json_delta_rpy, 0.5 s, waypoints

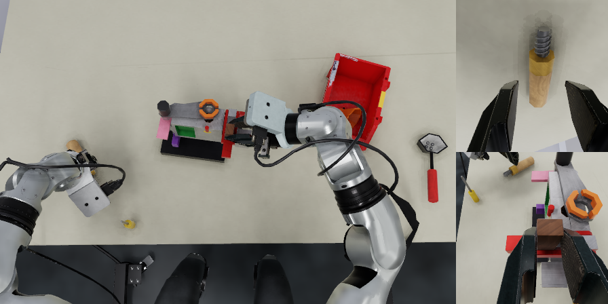R 348 3 173, 5 88 -48, 100 -6 -1, 19. L 286 292 52, 21 16 -96, -61 79 0, 40. Camera 137 -6 823, 26 2 -97, 8 -100 0

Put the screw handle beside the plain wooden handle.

{"right": {"position": {"x": 0.8, "y": -1.0, "z": -2.0}, "rotation": {"roll": -0.3, "pitch": 0.1, "yaw": -0.4}, "grip": 0.36}, "left": {"position": {"x": 0.0, "y": -0.6, "z": 0.1}, "rotation": {"roll": -0.2, "pitch": -0.1, "yaw": -0.2}, "grip": 0.50}}
